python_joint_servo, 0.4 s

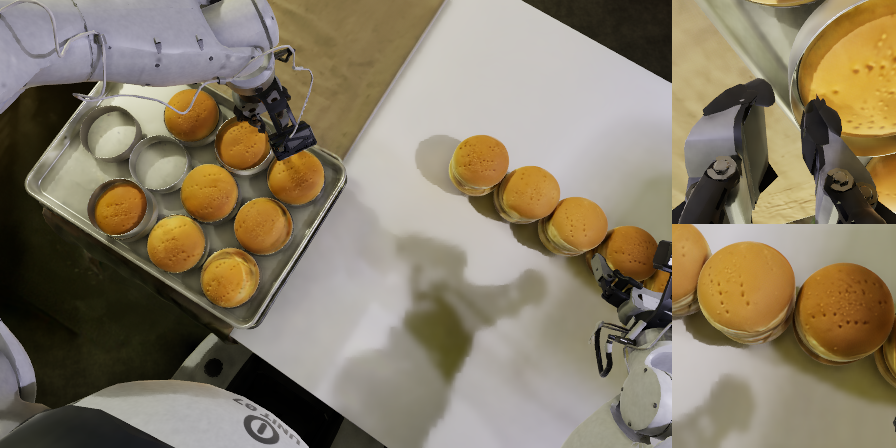R joints -67 -69 101 -96 -63 -22 62, 563 -348 173, 79 20 -58, 26 -97 2, 120. L joints -22 -54 48 -75 73 -54 12, 473 286 114, -3 -8 -100, -86 50 -1, 14. Camera 238 -7 904, 18 11 -98, 54 -84 0
right.servo_j([-1.163, -1.202, 1.764, -1.676, -1.104, -0.384, 1.081])
right.gripper.move(0.120)
left.servo_j([-0.388, -0.942, 0.830, -1.305, 1.280, -0.945, 0.214])
left.gripper.move(0.014)

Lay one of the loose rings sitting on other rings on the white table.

left.servo_j([-0.378, -1.025, 0.945, -1.260, 1.203, -0.858, 0.234])
left.gripper.move(0.013)
